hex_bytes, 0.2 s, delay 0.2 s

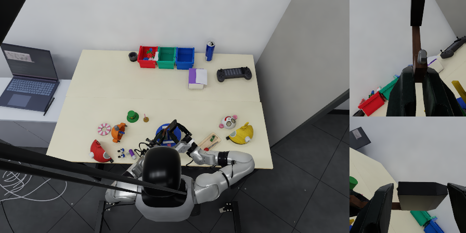R -22 834 379, -69 -25 68, 63 -68 38, 51. L -72 908 397, 54 -34 77, 77 57 -29, 8. Camera 1058, -2 88 47, 100 2 0

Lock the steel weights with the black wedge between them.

8158028067FE8138056397FC7FC803800800800FFF
